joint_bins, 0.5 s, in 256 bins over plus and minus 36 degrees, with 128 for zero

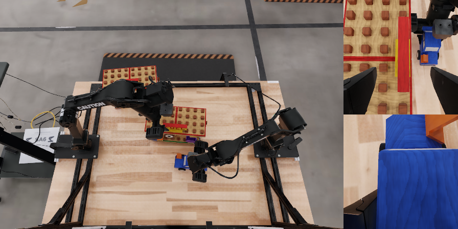R joints 20 101 60 -24 13 23, -98 -78 74, 6 46 -88, 99 -11 1, 56. L joints 3 105 121 -76 4 7, 8 34 318, -4 -50 -86, -100 9 -1, 56. Camera -296 6 1050, 42 1 -91, 0 -100 -1

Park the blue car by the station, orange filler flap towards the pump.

127 141 133 138 126 125 134 128 128 128 128 128 128 180
